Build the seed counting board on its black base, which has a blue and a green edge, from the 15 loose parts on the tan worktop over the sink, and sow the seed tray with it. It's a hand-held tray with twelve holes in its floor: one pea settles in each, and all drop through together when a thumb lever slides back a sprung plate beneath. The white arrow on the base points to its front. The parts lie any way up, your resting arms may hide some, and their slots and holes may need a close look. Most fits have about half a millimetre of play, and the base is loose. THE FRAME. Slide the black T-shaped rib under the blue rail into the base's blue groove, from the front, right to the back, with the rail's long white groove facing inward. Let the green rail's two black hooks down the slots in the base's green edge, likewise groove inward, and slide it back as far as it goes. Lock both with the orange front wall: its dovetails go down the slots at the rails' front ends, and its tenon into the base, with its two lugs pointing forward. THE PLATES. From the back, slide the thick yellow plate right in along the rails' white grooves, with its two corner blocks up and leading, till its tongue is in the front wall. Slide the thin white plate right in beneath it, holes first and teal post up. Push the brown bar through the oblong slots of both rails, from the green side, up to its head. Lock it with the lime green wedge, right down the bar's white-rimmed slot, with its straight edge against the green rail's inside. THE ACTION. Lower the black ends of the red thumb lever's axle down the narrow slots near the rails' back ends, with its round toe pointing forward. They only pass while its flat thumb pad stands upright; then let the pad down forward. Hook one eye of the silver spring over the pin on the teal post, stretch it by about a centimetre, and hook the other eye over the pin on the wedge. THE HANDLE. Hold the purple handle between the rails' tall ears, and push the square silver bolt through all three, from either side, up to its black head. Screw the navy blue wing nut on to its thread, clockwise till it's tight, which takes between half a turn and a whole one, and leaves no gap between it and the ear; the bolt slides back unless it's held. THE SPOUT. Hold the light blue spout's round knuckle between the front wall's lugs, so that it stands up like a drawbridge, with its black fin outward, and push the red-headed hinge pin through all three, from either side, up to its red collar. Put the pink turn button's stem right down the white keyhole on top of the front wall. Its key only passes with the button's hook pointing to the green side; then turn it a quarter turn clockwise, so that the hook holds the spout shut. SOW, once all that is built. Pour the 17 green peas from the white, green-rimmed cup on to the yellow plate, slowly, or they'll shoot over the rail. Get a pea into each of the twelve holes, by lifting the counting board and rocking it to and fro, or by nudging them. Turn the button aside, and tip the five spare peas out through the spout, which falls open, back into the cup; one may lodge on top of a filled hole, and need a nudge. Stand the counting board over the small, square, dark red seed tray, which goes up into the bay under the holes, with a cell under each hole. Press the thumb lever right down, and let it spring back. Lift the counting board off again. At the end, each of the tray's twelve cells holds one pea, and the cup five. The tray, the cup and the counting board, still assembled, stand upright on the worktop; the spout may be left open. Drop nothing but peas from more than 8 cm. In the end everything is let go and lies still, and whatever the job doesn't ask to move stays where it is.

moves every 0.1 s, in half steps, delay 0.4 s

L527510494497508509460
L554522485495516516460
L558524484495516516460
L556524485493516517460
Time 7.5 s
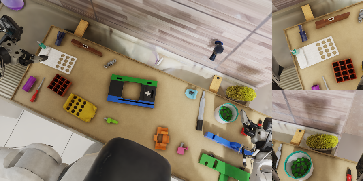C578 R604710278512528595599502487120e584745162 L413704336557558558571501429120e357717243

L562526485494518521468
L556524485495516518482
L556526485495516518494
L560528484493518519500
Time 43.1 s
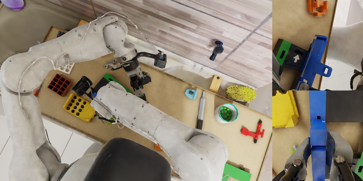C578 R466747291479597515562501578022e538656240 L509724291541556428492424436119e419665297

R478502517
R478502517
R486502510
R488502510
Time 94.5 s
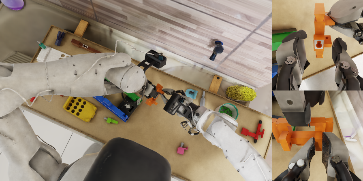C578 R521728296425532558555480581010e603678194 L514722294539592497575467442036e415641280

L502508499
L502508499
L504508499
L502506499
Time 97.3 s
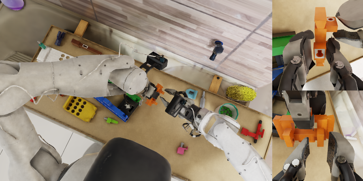C578 R524727294425532558555480581026e604679191 L515727294538592497575467442017e418642281

R574498496486516490500 L458496479503502522490
R574498496486516490500 L451494477504504526490
R573496492488514489500 L452498479503504524490
R574492490488514489500 L450504480504502526490
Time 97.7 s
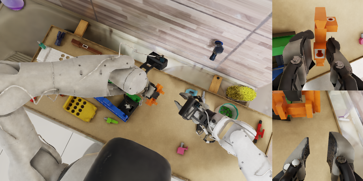C578 R538727290432542561559482579026e605680180 L515726294537593497575468442017e418641281

R572492488487516491500 L449506478504502526490
R570488483488516493500 L456522480503502524490
R568486477488514493500 L459538481503502522490
R568484477488514493500 L458546479503502522490
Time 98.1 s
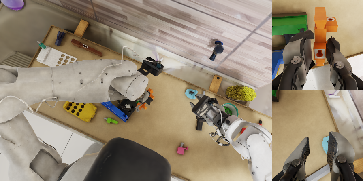C578 R553727288443553562566485574026e604681173 L505726289520598498578483440017e419637276

R565480474488514495500 L473528487500502513490
R561478469489514497500 L491510497
R559478467491514497500 Le505492490
R555478462491512499500 Le507490488
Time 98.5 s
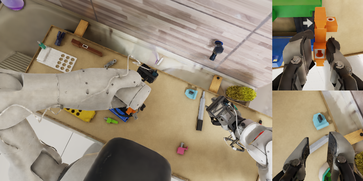C578 R567725284452563561572488568026e604682167 L496731285504600500579497439017e423634273

R552476457490510501500
R549476462492510500500
R531482478496506499500
R521484479498504501500
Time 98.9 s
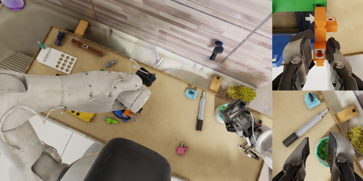C578 R579722277460570559578492562026e603686162 L494733284500600499578499438017e424634272

R520486475496504501500
R520486477
R516488483498504501500
R512490486 Le507492489
